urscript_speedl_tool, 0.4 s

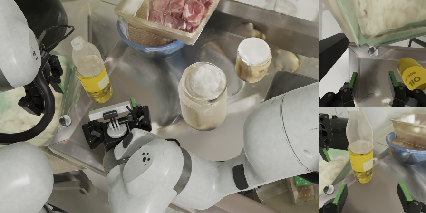R -195 768 458, -26 29 92, 96 -1 28, 91. L -343 764 478, 1 100 -1, 33 0 94, 62. Camera 891, -9 86 50, 99 11 0

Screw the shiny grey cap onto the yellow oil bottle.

speedl(in_tool([0.000, 0.000, 0.000, 0.00, 0.00, 0.00]), a=5) # right
rq_move(0) # right
speedl(in_tool([0.007, 0.006, 0.091, 0.00, 0.00, -0.04]), a=5) # left
rq_move(82) # left
